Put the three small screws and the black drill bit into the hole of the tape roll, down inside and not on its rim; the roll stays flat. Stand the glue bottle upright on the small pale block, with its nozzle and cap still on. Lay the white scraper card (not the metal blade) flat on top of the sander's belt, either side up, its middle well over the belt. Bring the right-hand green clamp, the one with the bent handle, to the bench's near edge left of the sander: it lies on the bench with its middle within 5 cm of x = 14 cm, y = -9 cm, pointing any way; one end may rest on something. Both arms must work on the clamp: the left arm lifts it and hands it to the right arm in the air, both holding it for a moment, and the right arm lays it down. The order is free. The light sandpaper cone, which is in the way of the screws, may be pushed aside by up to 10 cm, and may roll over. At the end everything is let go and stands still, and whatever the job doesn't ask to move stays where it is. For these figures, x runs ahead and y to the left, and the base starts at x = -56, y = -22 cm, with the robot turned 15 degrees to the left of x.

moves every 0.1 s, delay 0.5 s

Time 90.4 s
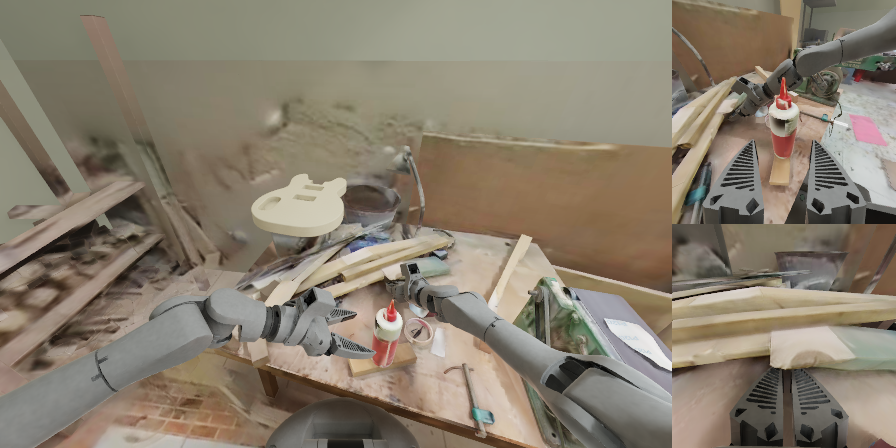C533 R551680423478562576596500527013e577594280 L517639343578557527533500405099e390570263 E500533

hold
hold
hold
R500498501500500500487
R500498501500500500487
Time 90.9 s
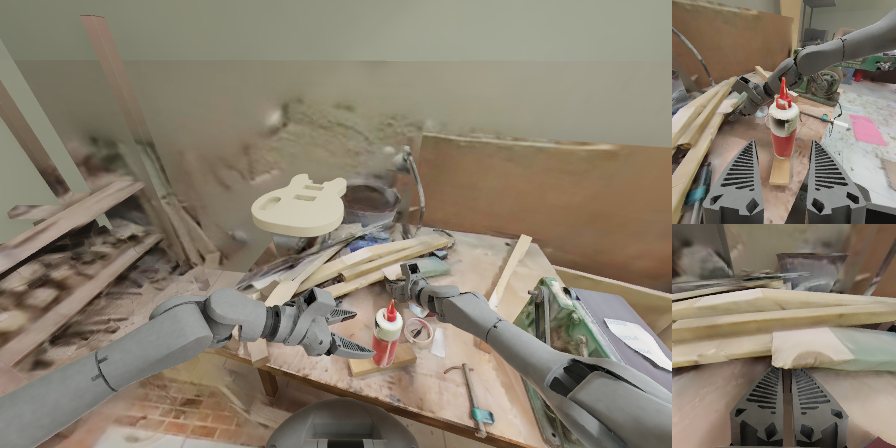C533 R552680422478562576596500528013e578594279 L517639343578557527533500405099e390570263 E500533

hold
hold
hold
hold
hold
hold
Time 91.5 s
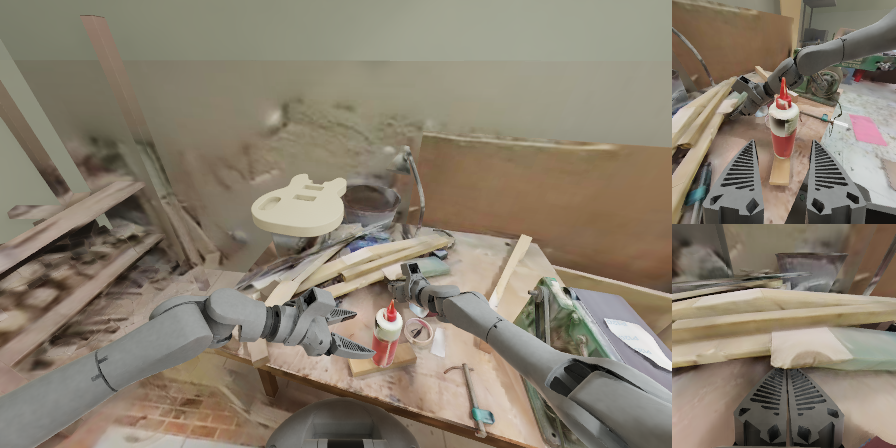C533 R552679422478562576596500528000e578594279 L517639343578557527533500405099e390570263 E500533

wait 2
R499500501500500500514
R499500501500500500513
R498501501500500500511
R498501501
R498501502
R499501502
R499501501
R499500501
R499501501
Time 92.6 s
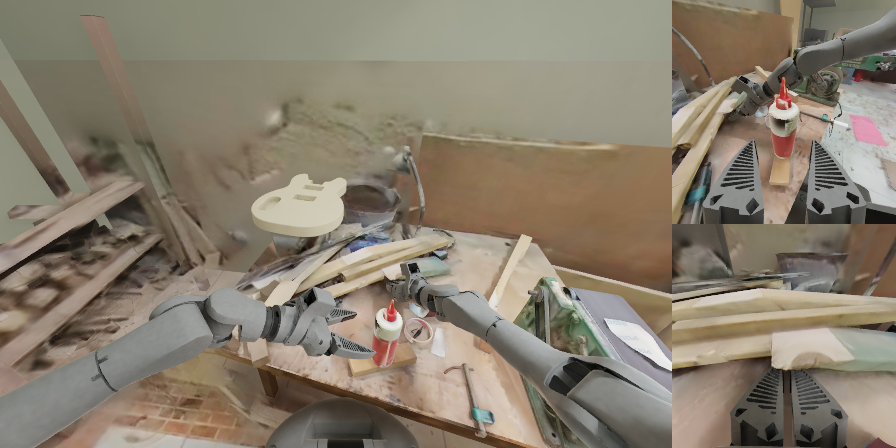C533 R551680423478562575596500528012e577594279 L517639343578557527533500405099e390570263 E500533

R499501501
R498501501
R500500500
hold
hold
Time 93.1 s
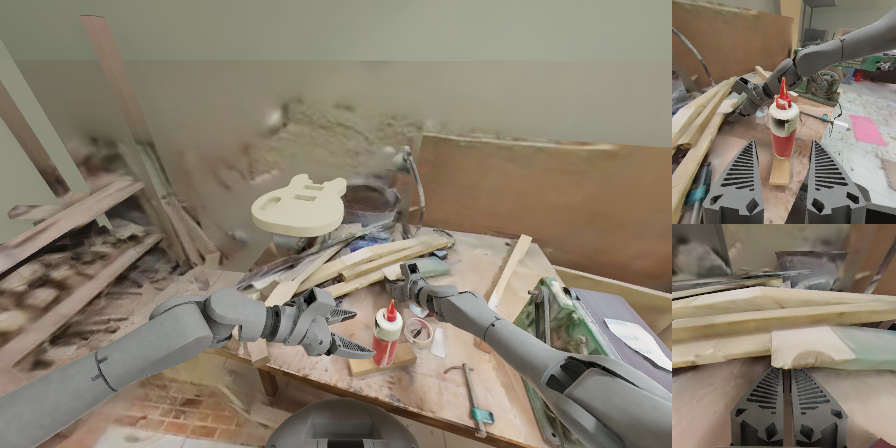C533 R552680423478562575596500527012e577594280 L517639343578557527533500405099e390570263 E500533

hold
R499501500500500500488
R500501500500500500488
hold
hold
hold
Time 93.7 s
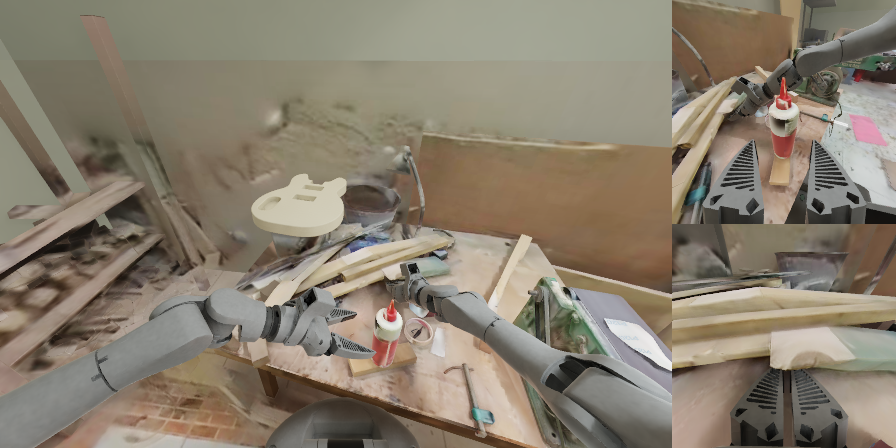C533 R552680423478562576596500527006e577594280 L517639343578557527533500405099e390570263 E500533

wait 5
R501499497
R502497494
R505493484
R507491474
R509491459498499499500
R511491450497498499500
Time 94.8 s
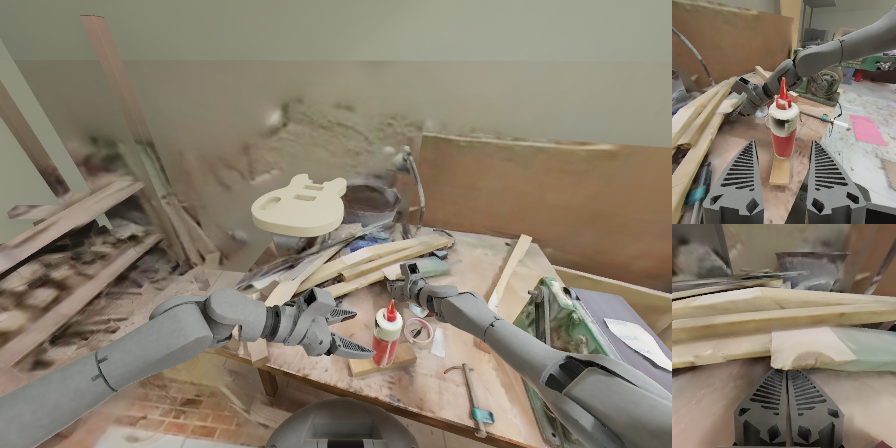C533 R551680422478561576596500528000e579594277 L517639343578557527533500405099e390570263 E500533

R513492443496498499500
R515494440496498499500
R517498439496498498500
R519501439497498498500e527488451
R517507447497498499500e520489458
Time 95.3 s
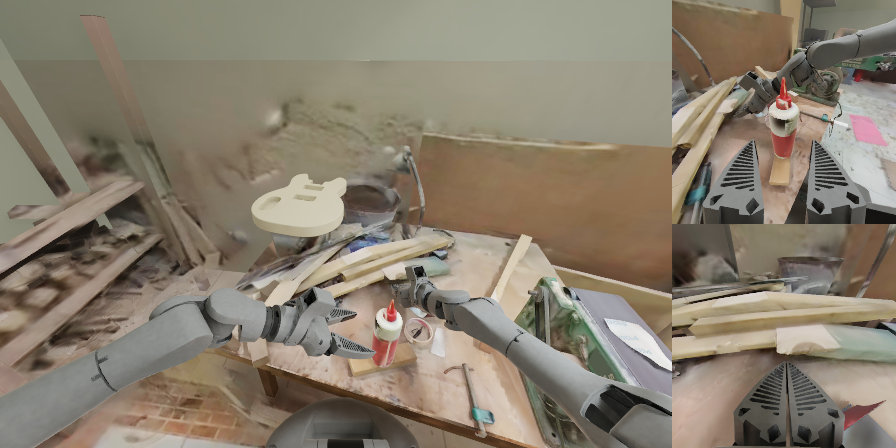C533 R554674410477562575596500529000e588595266 L517639343578557527533500405099e390570263 E500533

R513514454496498499500
R508514474
R503513488
R500510497
R498508500
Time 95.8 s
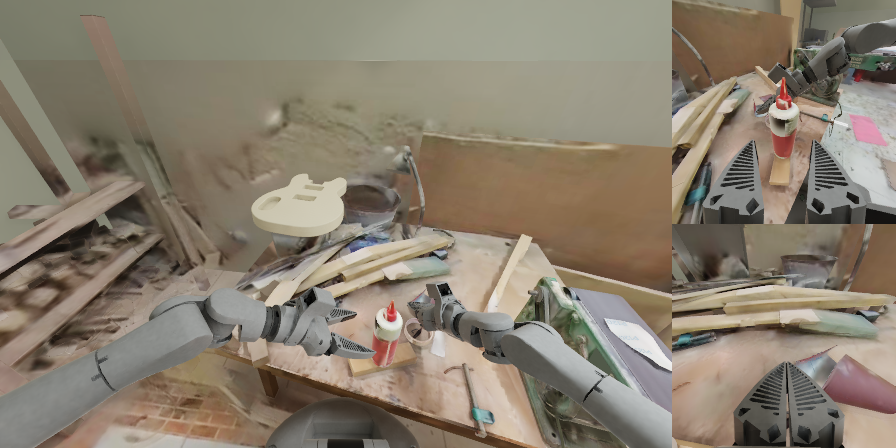C533 R563671383477566572595500531000e601592246 L517639343578557527533500405099e390570263 E500533

R498503502
R498498503
R498497503501499501514
R498497502501499501512
R500498502501500500510
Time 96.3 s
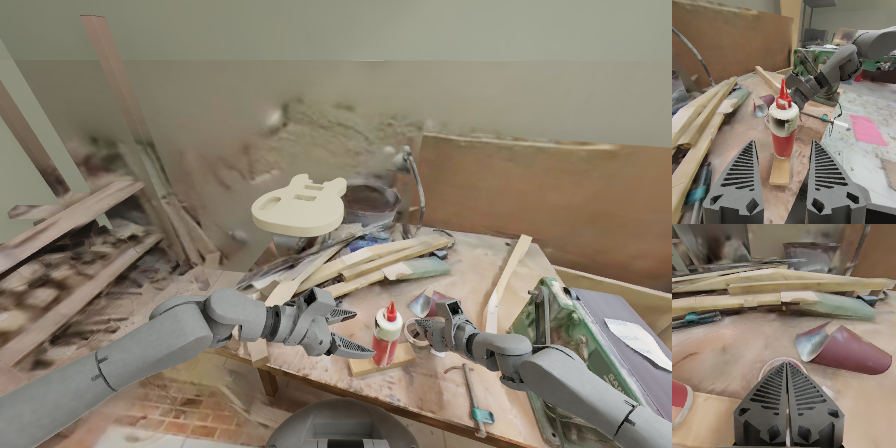C533 R565677376477568570595500532000e604590239 L517639343578557527533500405099e390570263 E500533

R499498502
R499498501
hold
hold
hold
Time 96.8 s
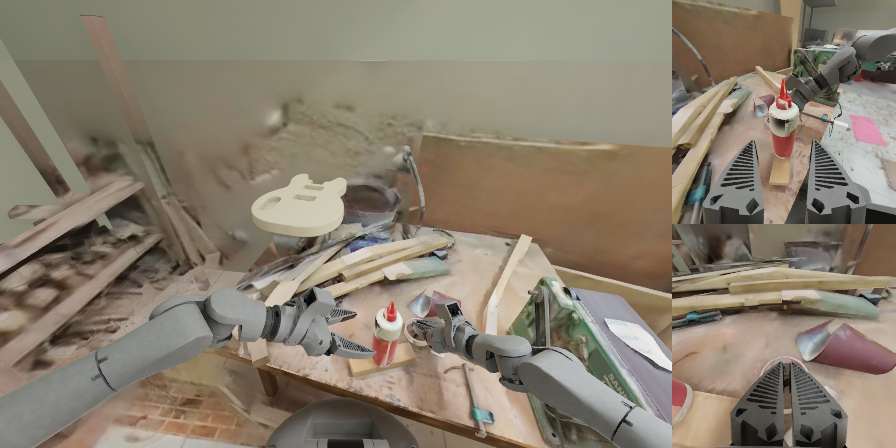C533 R565677377476567570595500532011e604590239 L517639343578557527533500405099e390570263 E500533

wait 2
R500497500
R500493500
R504485497
R508479493
R513473486
R517469481
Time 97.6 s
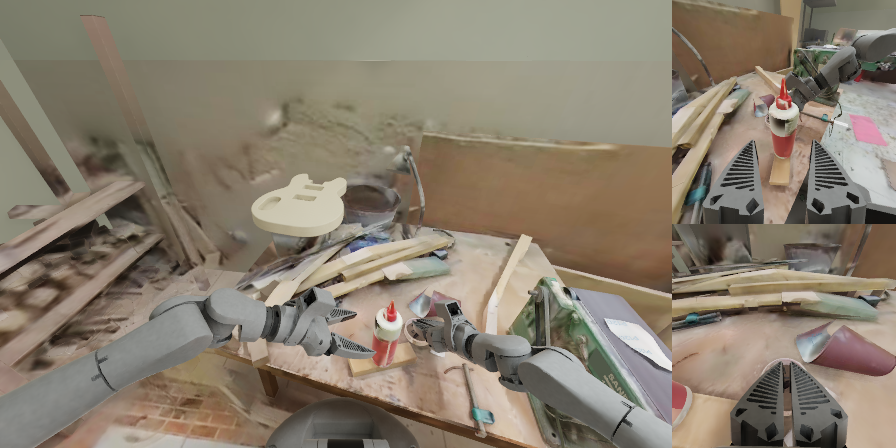C533 R565676377476567571595500533011e605589239 L517639343578557527533500405099e390570263 E500533

R519473477
R518479475
R513489479
R507496484
R503500490
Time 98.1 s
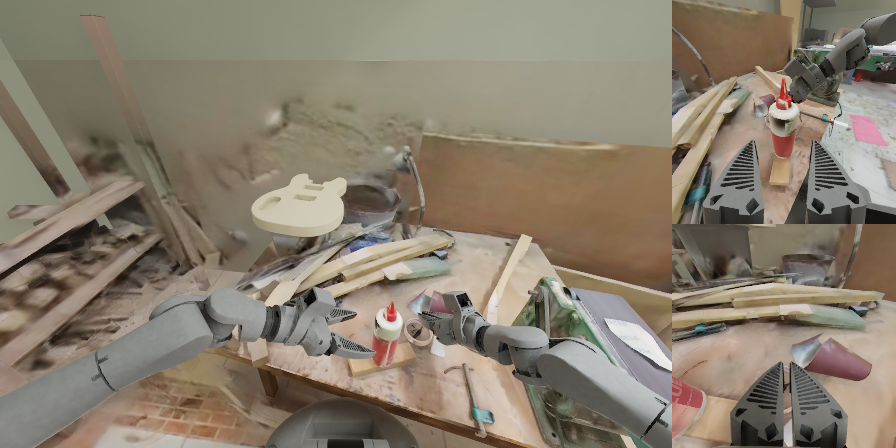C533 R569662375476565572595500532011e610584235 L517639343578557527533500405099e390570263 E500533

R501502495
R500502497
R500501498
R500501498
hold
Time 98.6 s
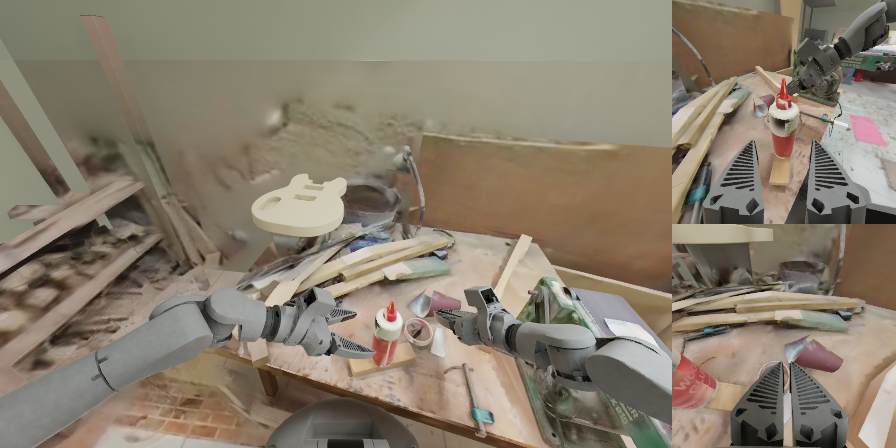C533 R575654368476566571595500532011e616577229 L517639343578557527533500405099e390570263 E500533

hold
hold
hold
hold
hold
hold
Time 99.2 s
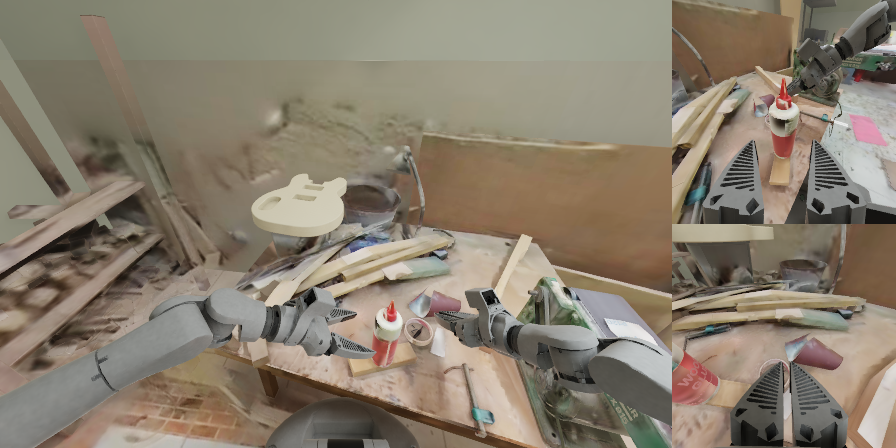C533 R575655368476567571595500532011e616577229 L517639343578557527533500405099e390570263 E500533

hold
hold
hold
hold
hold
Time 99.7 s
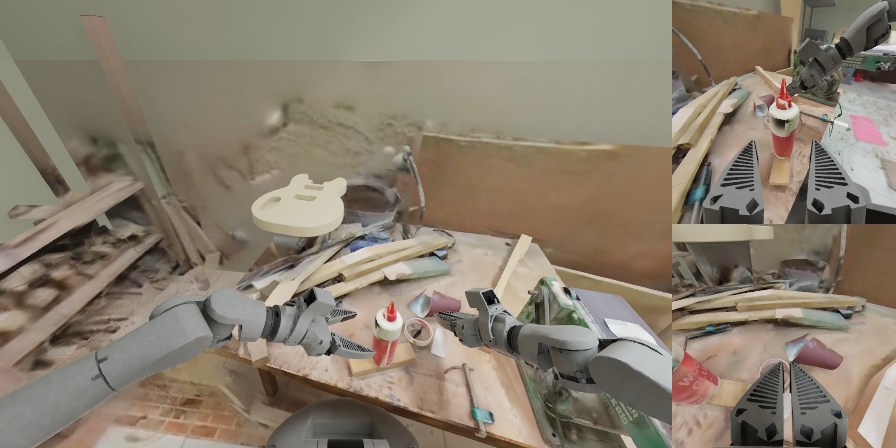C533 R575655368476567570595500532011e616577229 L517639343578557527533500405099e390570263 E500533

hold
hold
hold
hold
hold
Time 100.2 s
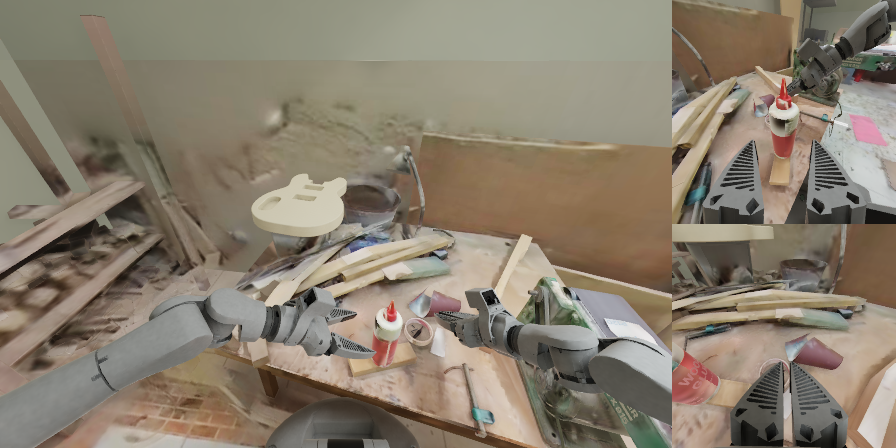C533 R575655368476567570595500532011e616577229 L517639343578557527533500405099e390570263 E500533

done
